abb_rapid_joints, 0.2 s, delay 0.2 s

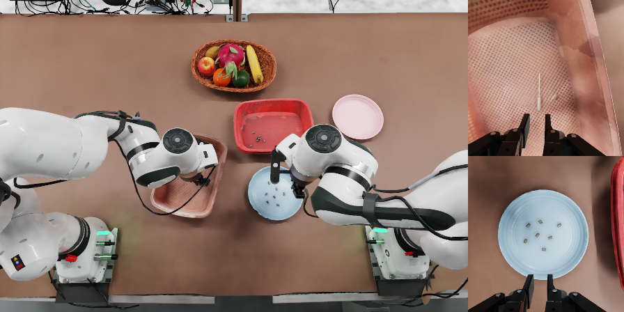R joints 40 -17 28 -155 12 139 -27, 150 -170 152, 0 -1 -100, 100 -8 0, 21. L joints -58 3 -5 -153 2 156 -37, 188 161 62, 0 0 -100, -49 -87 0, 22. Camera -89 23 1049, 35 0 -94, -1 -100 0
T_ROB_R: MoveAbsJ [40.4,-17.0,27.8,-155.2,12.1,138.8,-26.9], vmax, fine, tool0;
T_ROB_R: g_MoveTo 21.0;
T_ROB_L: MoveAbsJ [-58.4,3.4,-4.6,-153.4,2.3,155.8,-37.3], vmax, fine, tool0;
T_ROB_L: g_MoveTo 22.2;

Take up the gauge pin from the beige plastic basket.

T_ROB_R: MoveAbsJ [40.4,-17.0,27.8,-155.2,12.1,138.8,-26.7], vmax, fine, tool0;
T_ROB_L: MoveAbsJ [-57.8,7.9,-4.4,-152.1,3.6,159.0,-37.6], vmax, fine, tool0;
T_ROB_L: g_MoveTo 21.7;
